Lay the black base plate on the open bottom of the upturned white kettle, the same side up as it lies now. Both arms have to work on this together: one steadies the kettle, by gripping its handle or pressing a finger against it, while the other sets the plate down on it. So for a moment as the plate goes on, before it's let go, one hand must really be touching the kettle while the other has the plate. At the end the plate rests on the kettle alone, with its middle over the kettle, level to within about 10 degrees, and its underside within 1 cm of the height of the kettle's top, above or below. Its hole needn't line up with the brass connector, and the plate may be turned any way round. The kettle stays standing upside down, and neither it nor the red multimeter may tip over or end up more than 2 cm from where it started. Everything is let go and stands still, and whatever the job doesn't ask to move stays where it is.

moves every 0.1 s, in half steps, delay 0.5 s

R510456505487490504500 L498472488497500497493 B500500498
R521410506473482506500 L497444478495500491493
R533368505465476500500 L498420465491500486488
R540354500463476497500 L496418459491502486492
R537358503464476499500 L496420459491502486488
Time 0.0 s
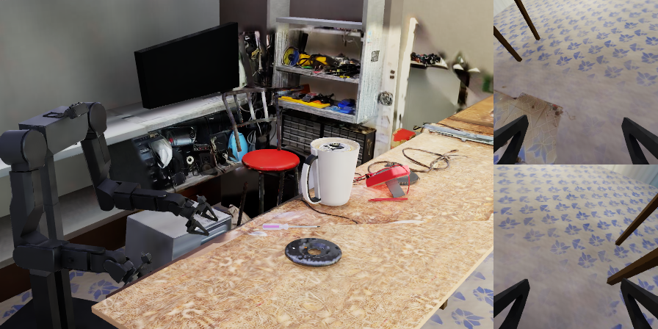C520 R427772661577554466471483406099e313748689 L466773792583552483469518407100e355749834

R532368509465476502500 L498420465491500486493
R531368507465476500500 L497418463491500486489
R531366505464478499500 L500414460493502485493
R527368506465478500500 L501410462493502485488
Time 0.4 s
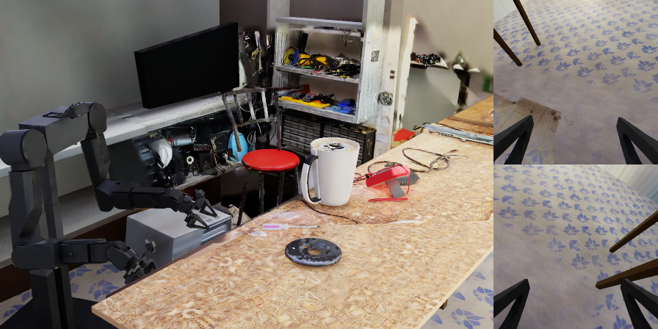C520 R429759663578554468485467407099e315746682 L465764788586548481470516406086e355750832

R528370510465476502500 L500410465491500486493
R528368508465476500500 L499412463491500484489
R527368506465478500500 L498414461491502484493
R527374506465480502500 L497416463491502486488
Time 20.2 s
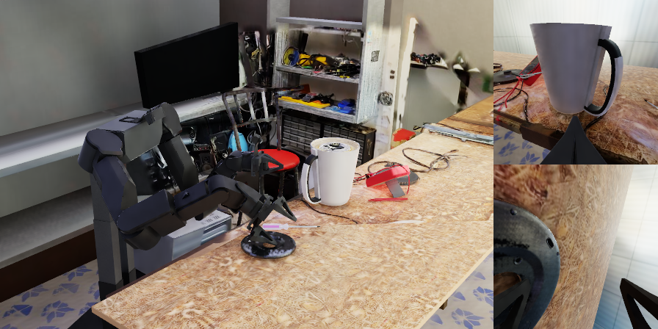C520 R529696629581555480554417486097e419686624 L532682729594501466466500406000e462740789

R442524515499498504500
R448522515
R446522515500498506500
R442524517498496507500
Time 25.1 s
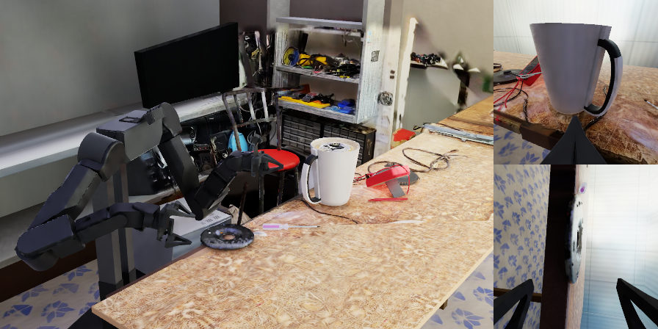C520 R461704649596515476515401496089e343709634 L532682728594501466466500406000e462740789

R500496500
R500496500
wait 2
R519508499496500489478
R532516501495500481478
R532538501505500490488
R530526493502500493486
R526512490498500494486
R524514491500502496491
R519512495
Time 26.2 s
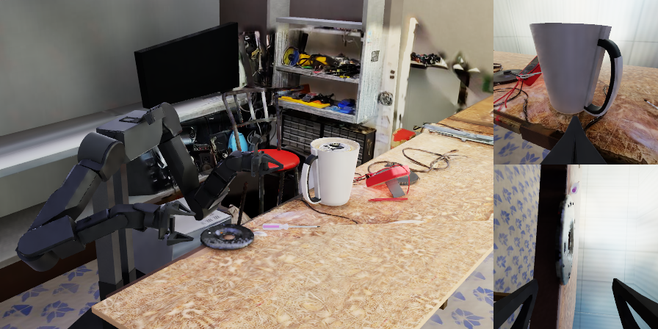C520 R462703650597507477507400500073e343711635 L532682728594501466466500406000e462740789

R518510496500500500488
R518504496500500500488
R519504493500500500493
R519504495
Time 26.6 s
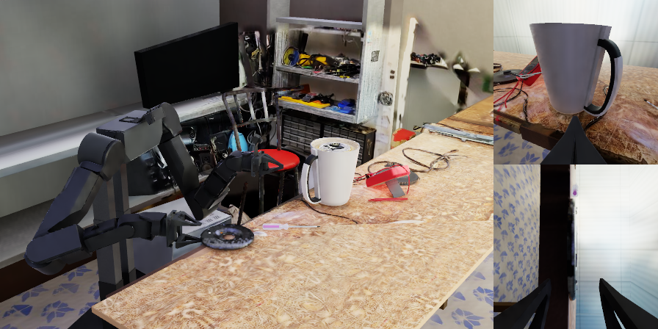C520 R467707649597502477501400499052e347718639 L532682728594501466466500406000e462740789

R515506494
R510504498501502502460
R506504498501502502460
R504500500502500499475
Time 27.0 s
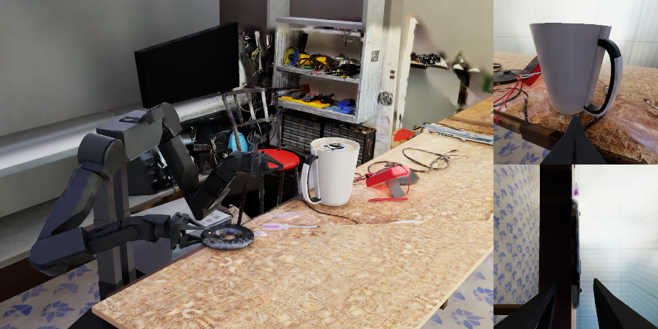C520 R470708649597501477500400499039e349720639 L532682728594501466466500406000e462740789

R503504501500498500488
R502504499500500500488
R502504499500500500488
hold
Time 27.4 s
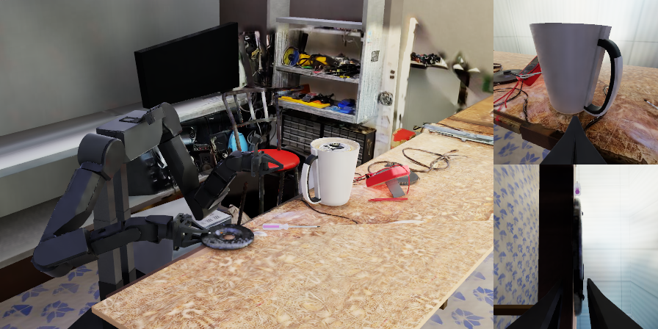C520 R472708648597501476501400499019e351721639 L532682728594501466466500406000e462740789

R502504499
hold
hold
R502472499 L512508498499500498500
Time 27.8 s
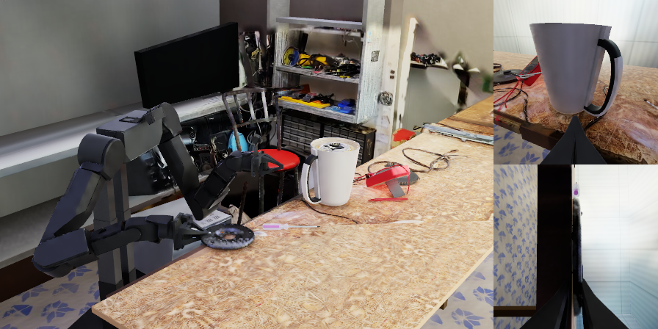C520 R472708648597501477500400499012e352721639 L532682728594501466466500406000e462740789

R503442501 L526516497
R501436502 L528526496
R514426508495490493490 L534528500503494503500
R532422516497484492490 L534524500
R534420511493486492490 L533522498e514492508
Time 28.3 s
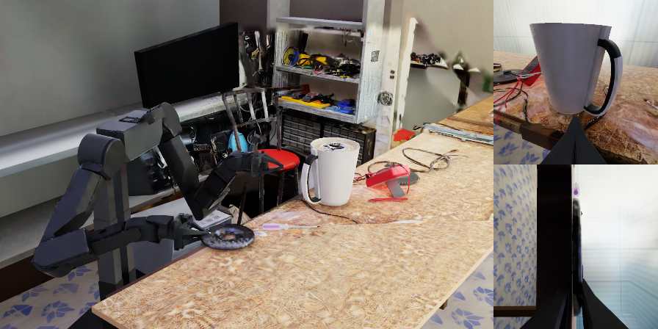C520 R473708648597501477501400499012e352721639 L532682728594499466466500406000e462740789

R541436513496484495490 L532518499e516490509
R549450518497480497490 L532514499
R558446513497480497490 L530520493503498501500
R538462505497486499490 L521516494
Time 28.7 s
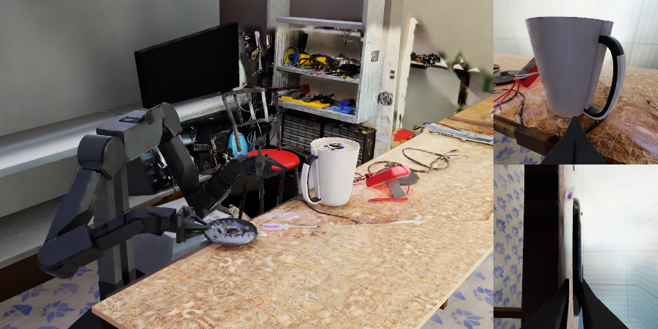C520 R476701649598504480504400496012e358719635 L536685727594499466466500406000e462739790

R539464507499488496490 L521514494
R548462514499482498490 L523512494
R559448516501478497490 L530516493
R540458504499488496490 L525512497501498502500
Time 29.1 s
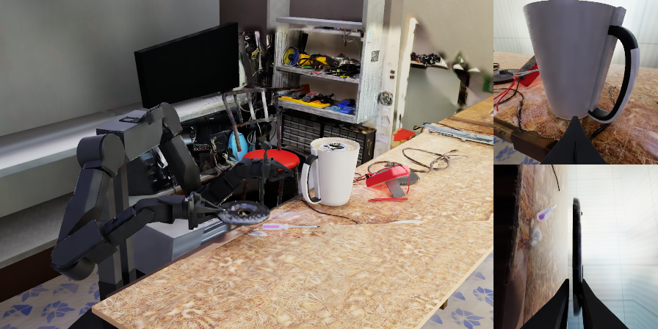C520 R485689652600501493501400498012e370716630 L542688727595499468468500405000e464739790

R541466506499488498490 L523510500
R549468516500482500490 L525506499
R561448516501480497490 L527508498498498501500
R541458506500488496490 L521506499
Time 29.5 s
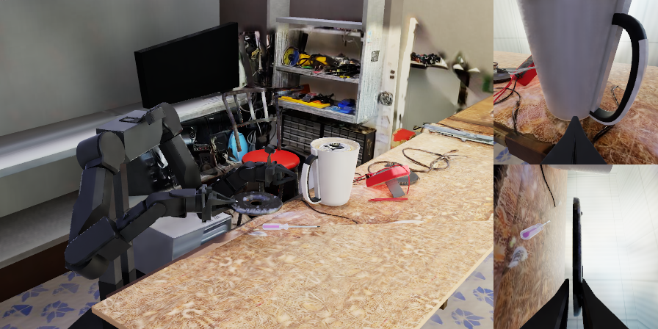C520 R494683655600502506502400499012e380713627 L545690725595499468468500405000e465738790

R540466504499488498490 L520506497e516488503
R548466514500482500490 L522504496e520486503
R562448511501482497490 L523498492
R540458504500488496490 L515502494
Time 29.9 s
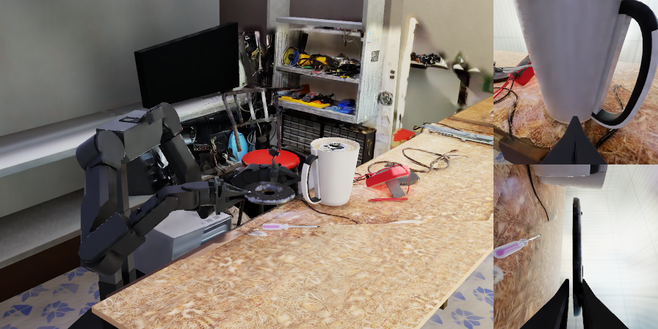C520 R504677658598502518502400499012e392708625 L549692725595499468468501405000e466737790

R541470502500488500490 L515506494
R548468510500482500490 L517504494
R562448513501482497490 L523502494
R541456506500490496490 L518502496
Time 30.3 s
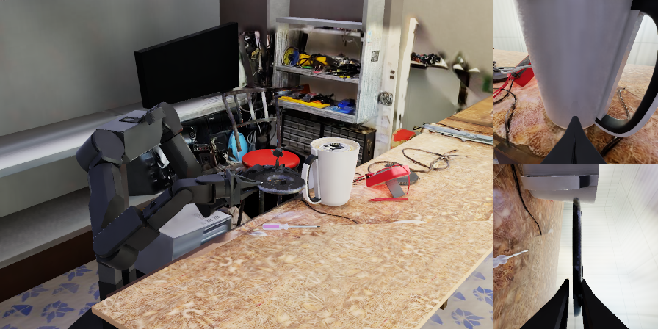C520 R513670661595501530502400499012e402703625 L552692724595498469469499405000e468736790

R543468506499490498490 L510502498
R550470514500482500490 L504502499
R563456519502480499490 L504502499
R560452525501482497490 L504502499
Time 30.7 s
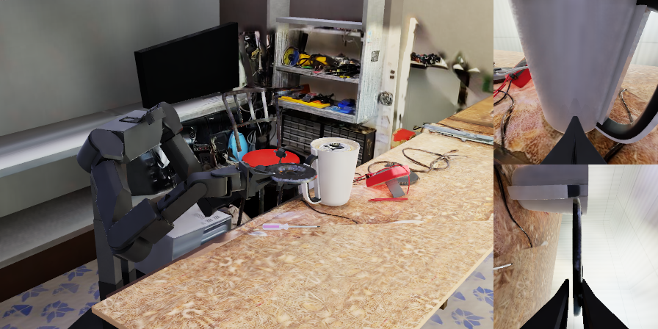C520 R523664664591501542502400499012e413697625 L555693723595499469469500405000e469735789

R562466528500484500490 L504502499
R556480530500484500490
R553484538502486499490
R550486541502486499490 Le508494505
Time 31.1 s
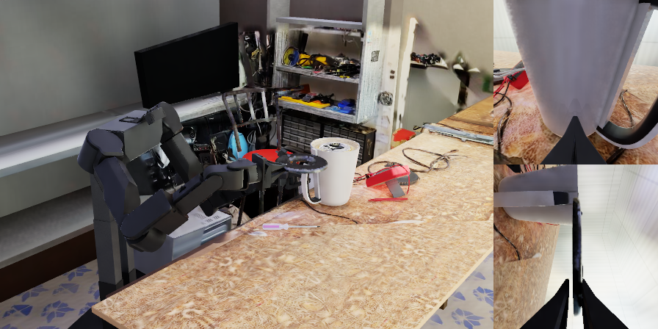C520 R532658668585501553502400499012e423690628 L556693723595499469469500405000e470734789

R546488543500486500490 Le509494507
R543492548500488500490
R540496551502488499490
R537500553502488499490
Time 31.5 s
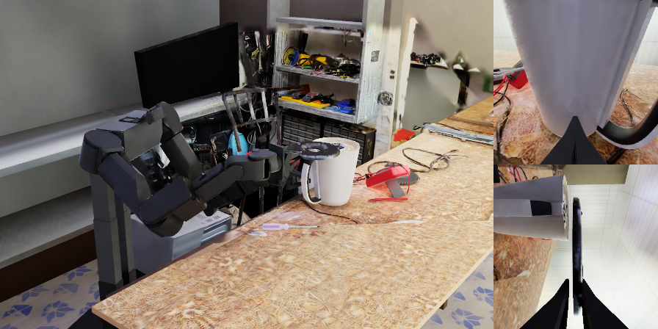C520 R543652675577500564501400499012e436681633 L556693723595499469469500405000e471734789

R526500535500492500490
R520496525500494500490
R518492519
R517494523499496498490
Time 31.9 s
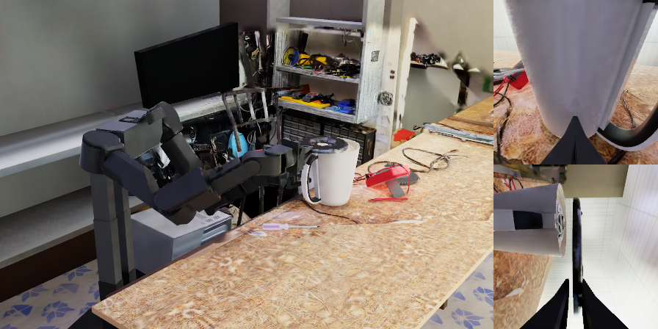C520 R552651685570500572501400499012e445675640 L556693723595499469469500405000e471733790

R512494527499494498490
R511492519501496497490
R509490512
R508492510499498498490
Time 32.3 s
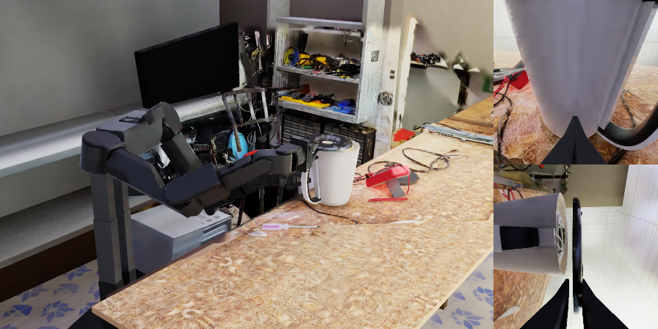C520 R557652693565500576502400499012e452672647 L556693723595499469469500405000e471733790

R507492512499496498490
R507490512
R505490513499498498490
R502492506
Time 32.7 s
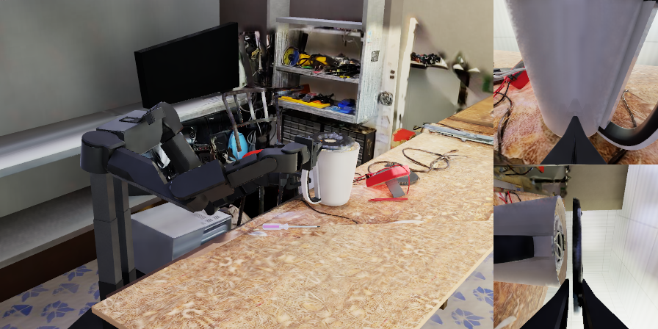C520 R560652697563500578502400499012e455670651 L556693723595499469469500405000e471733790

R499490503
R497488499
R497488499
R497488499
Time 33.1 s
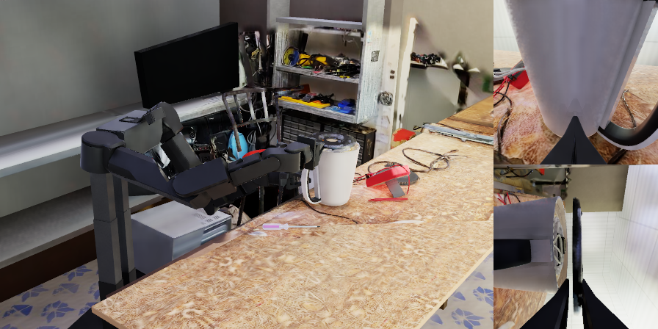C520 R562653700561500579502400499012e457669653 L556693723595499469469500405000e471733790

R497488499
R497490499
R497492499
R499496498
hold
L506500498
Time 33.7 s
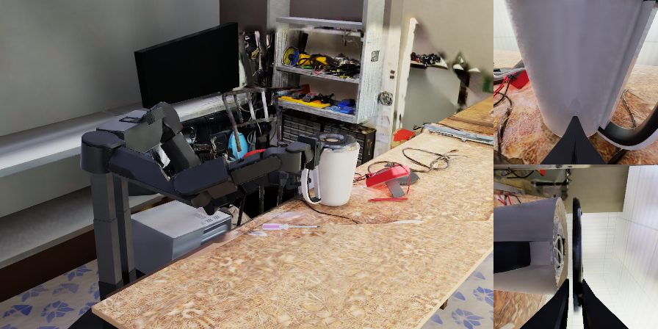C520 R562653700561501579502400499012e457669654 L556693723595499469469500405000e471733790

L512500498
L516500496
L516498496
L516500496
L516500496
L509500497
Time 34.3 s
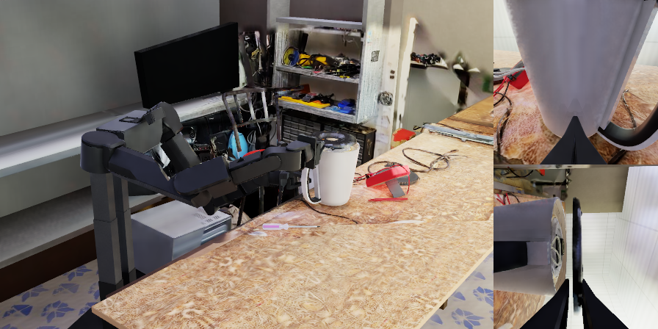C520 R562652700561500579501400499012e457668654 L557693723595499469469500405000e472733790

L506500500
hold
hold
hold
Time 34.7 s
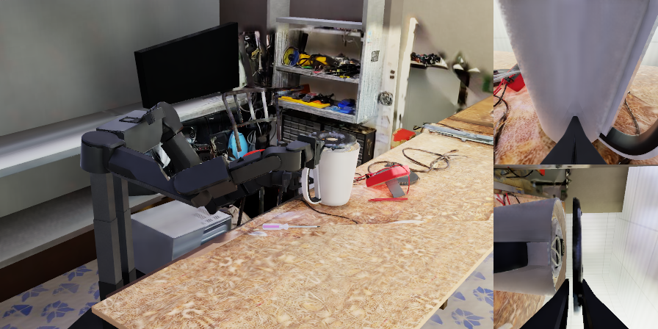C520 R562652700561500579501400499013e457668654 L559693722595499469469501405000e473732789

hold
hold
L503500503
hold
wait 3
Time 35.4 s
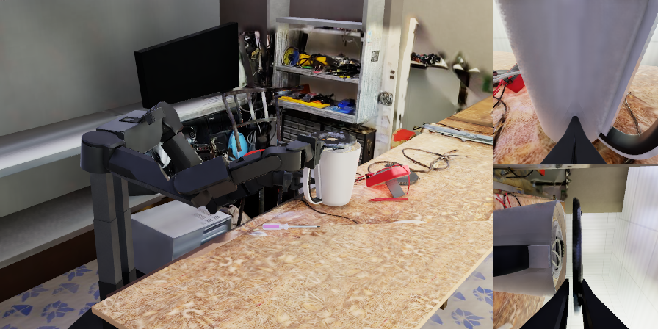C520 R562652700561500579501400499013e457668654 L560693722595499469469501405000e474731789

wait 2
R501504497
R504508494
R507512491
R510516486
R511516490
R511514494
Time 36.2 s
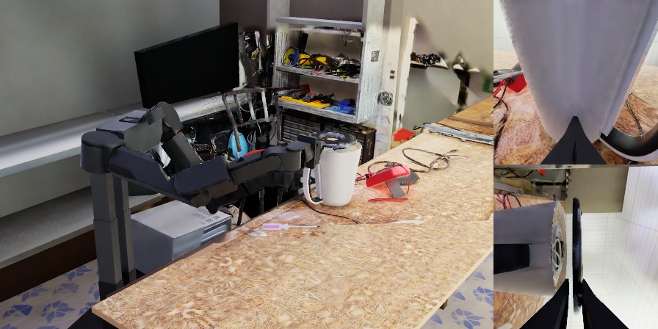C520 R562652700561500579501400499013e457668654 L561693722595499469469501405000e474731789

R508516499
R506518504
R504520505
R503526508
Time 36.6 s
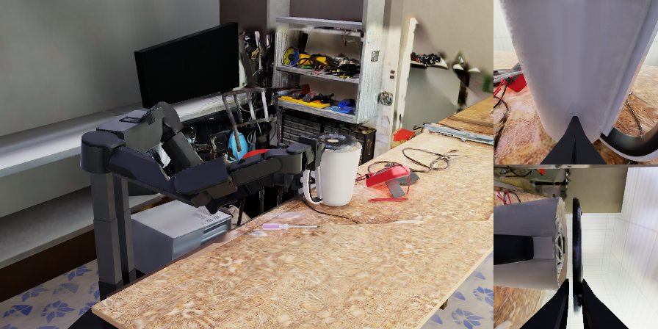C520 R563653698561500579500400499013e457668654 L561693722595499469469500405000e474731789

R503530508
R501530508
R501536508
R501538508
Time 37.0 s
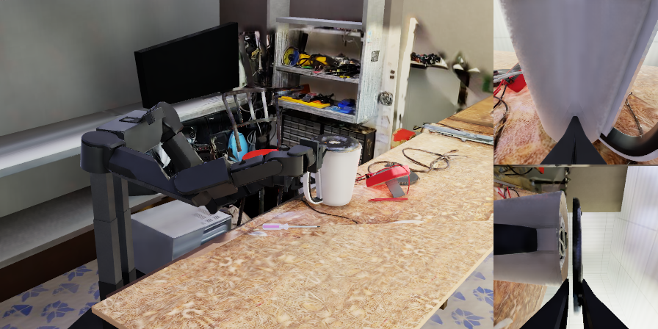C520 R564654697561499579500400499013e457668654 L561693722595499469469500405000e474731789

R500530506
R500522506
R500522506
R500522506
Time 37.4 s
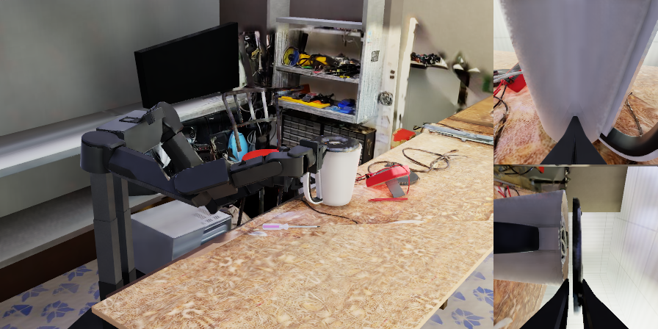C520 R564655697561499579499400499013e457668654 L561693722595499469469500405000e474731789

R500522506
R500522506
R500500500500500500490
hold
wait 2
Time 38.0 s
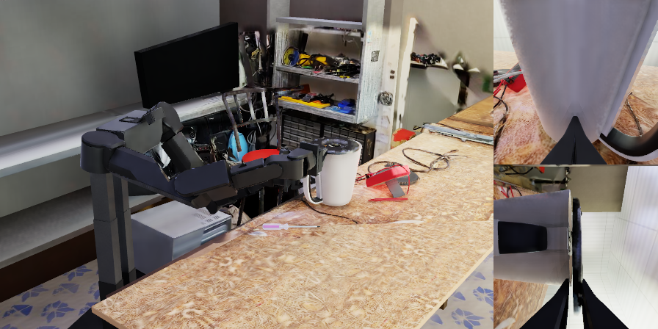C520 R564656697561499579499400499013e457669655 L561693722595499469469500405000e474731789

R500496500500500500518
R500492500500500500518
R489490487501500502516
R479484472501498502500
R470480458
R472486446
R481490465501502497479
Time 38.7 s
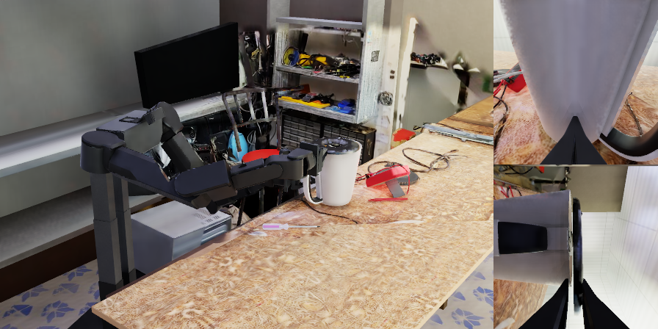C520 R564657697561499579499400499020e457670654 L561693722595499469469500405000e474731789

R491490486501500497479
R495484498501500497488
R497484497
R497484497
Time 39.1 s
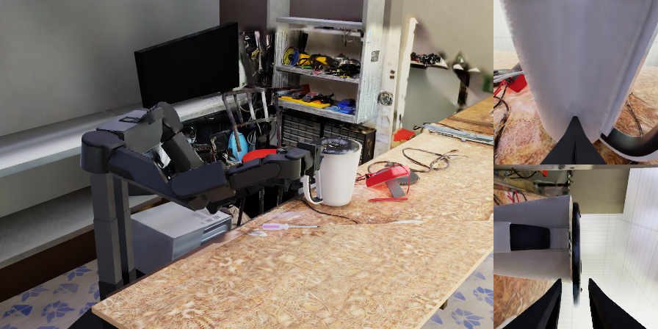C520 R561656694560501580501400500028e455670652 L561693722595499470470500405000e474731789

R498484494
R503486503
R512490515
R519494523
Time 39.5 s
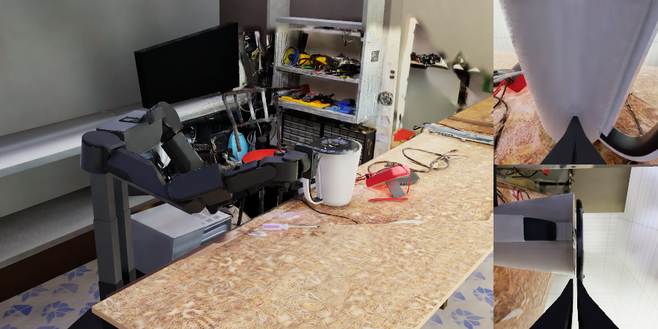C520 R559657691561502580502400501004e453671649 L561693722595499469469500405000e474731789

R524494531
R521492528
R518496521
R517500513
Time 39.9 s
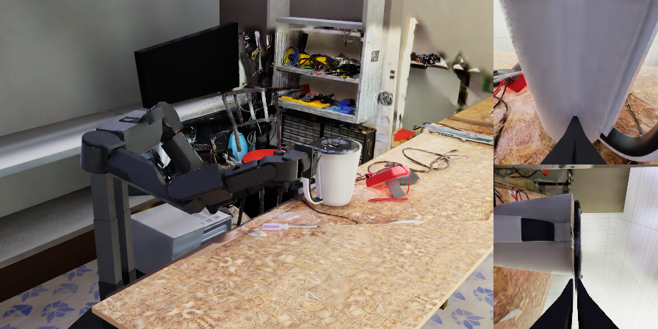C520 R559657691561501580501400500004e454671649 L561693722595499469469500405000e474731789

R512500508
R510498511
R511496513
R515496518
